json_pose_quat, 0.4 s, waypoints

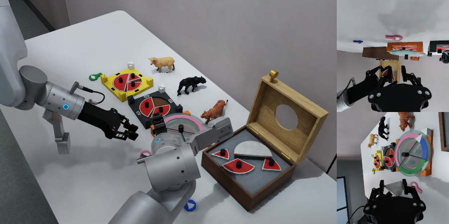R 507 -66 115, 42 74 -53, -3 -57 -82, 44. L 452 -14 93, 67 -47 -57, 47 87 -16, 22. Camera 203 -529 717, 41 58 -70, 82 -57 0
{"right": {"position": [0.507, -0.066, 0.115], "rotation": [0.448, -0.868, 0.112, -0.184], "gripper": 0.044}, "left": {"position": [0.452, -0.014, 0.093], "rotation": [0.428, 0.183, 0.866, -0.181], "gripper": 0.022}}

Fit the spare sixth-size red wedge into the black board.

{"right": {"position": [0.498, -0.054, 0.115], "rotation": [0.481, -0.857, 0.099, -0.156], "gripper": 0.000}, "left": {"position": [0.453, -0.014, 0.093], "rotation": [0.446, 0.284, 0.839, -0.129]}}
